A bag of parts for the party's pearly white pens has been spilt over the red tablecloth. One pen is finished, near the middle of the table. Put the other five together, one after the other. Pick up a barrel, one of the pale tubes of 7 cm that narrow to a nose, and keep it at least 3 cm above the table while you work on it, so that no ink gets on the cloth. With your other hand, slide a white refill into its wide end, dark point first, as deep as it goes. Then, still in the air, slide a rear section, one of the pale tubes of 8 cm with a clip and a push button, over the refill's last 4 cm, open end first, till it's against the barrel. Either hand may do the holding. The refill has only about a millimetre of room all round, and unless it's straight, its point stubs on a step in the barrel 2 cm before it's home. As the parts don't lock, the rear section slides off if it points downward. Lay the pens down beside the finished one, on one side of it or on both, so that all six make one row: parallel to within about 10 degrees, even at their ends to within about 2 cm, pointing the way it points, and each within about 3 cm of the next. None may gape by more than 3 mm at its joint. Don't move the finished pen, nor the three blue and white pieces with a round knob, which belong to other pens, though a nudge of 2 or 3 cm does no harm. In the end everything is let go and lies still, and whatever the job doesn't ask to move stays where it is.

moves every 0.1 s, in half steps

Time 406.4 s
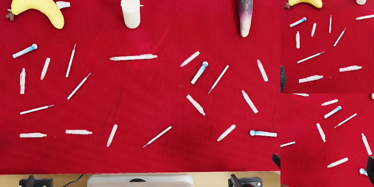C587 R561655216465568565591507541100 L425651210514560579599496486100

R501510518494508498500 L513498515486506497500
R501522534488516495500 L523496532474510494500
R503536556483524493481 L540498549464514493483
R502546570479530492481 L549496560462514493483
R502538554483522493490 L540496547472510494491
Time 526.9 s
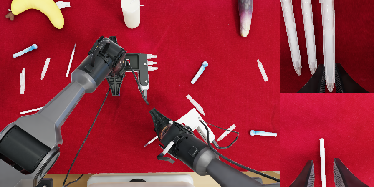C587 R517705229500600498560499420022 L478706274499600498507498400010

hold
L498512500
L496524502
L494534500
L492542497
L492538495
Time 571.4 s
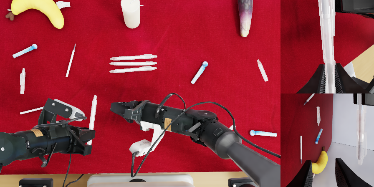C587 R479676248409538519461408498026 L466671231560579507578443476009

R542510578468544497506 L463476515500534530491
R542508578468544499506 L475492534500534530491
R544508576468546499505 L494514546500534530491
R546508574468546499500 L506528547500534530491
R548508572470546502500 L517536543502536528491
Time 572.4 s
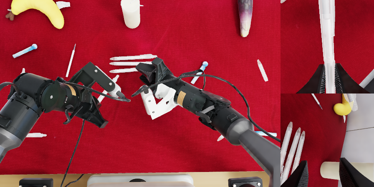C587 R496682273429552546479421557036 L468676249527596492572474435009

R558512557471546506500 L527544540508542523491
R558512555471546508500 L527546540508542521491
R558514551471546508500 L527548538508542521491
R560514551471548510500 L527548538511542519491
R560514547471548510505 L527548538511542519491
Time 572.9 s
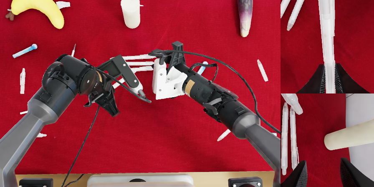C587 R506684283440558555503433574039 L475685258513599492554486417009

R563514545473548510505 L529548538511544517491
R563514543473548510500 L529550538511544515491
R563514541473546512500 L529550538509544515491
R563514537473546512500 L529552536509544515491
R560514533475544512500 L529552536509542513491
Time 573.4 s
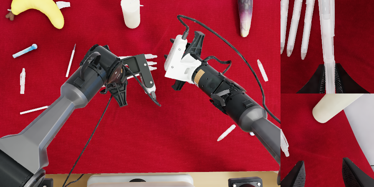C587 R517687290453564560532449580042 L481694266504600496530495405009

R544510522483532507500 L520538522505532510491
R541510519486530505500 L517536517503528508491
R539508519488528505500 L513534515504526506491
R541508519487528507500 L513534513504526506491
R535506515490522505500 L509528509504522506491
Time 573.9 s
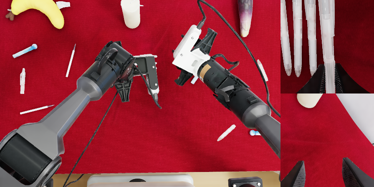C587 R523688293461568562549458577042 L483701270499600497514497401009

R531506513490520505500 L508522505504516504491
R527504512492518503500 L506516504504510504491
R527504512492518501500 L506514504504508502491
R527504510492518501500 L504516502502506502491
R529506510492518503500 L506516502502506502491
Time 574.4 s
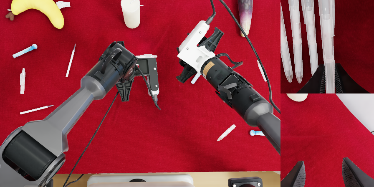C587 R527689294465570562557464573042 L484704270498600497510498401009

R529506510492518503500 L504516502502506502491
R523504510494514502500 L504512502502506502491
R515502507496508500500 L504510502504506502491
R512500505 L504508502
R512500505 L504506502
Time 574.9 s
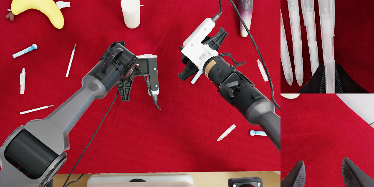C587 R529690295467571562563467571042 L484705271498600498509498400009

R512500503 L504506500
R512500503 L504506498
R508500503 L504506498
R504498502 L502504498
hold
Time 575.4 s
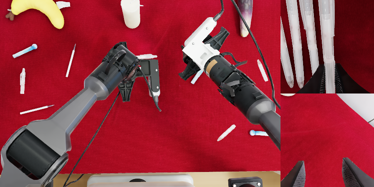C587 R530690296468572562563467570042 L484705271497600499507499400009

hold
hold
R517502507496514504500 L496514498
R535506513489528509500 L492526497
R549510516485540513500 L492536499
R553512514481544516500 L492540499
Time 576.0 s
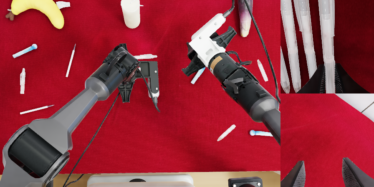C587 R534690297473573563571471564042 L484708270497600499507499400009

R553514512481546516500 L492534501
R551514510480548518500 L494528504
R552514506482548519500 L494518504
R550514504482548519500 L494512504
R550514502482548519500 L496510504
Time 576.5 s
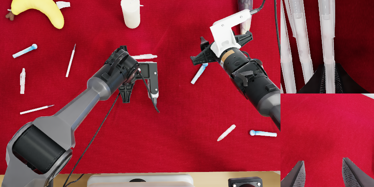C587 R545692300484578560591487540042 L484713270497600499507499400009

R548514502483546517500 L496508504
R548514500485546515500 L498508504
R546514498485548517500 L498508504
R547514494484550519500 L500506504
R547514494485546517500 L502506504
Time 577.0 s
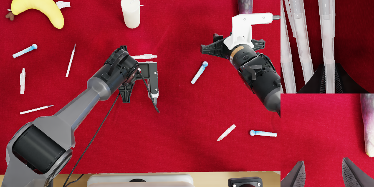C587 R556694300496583555600501507042 L484713270497600499507499400009

R545514492485546517500 L500506504498498500514
R543514491485548517500 L500506504498498500507
R541514489486550519500 L498490502498498500505
R541514487486550519500 L498474500
R539514485486548519500 L498458502
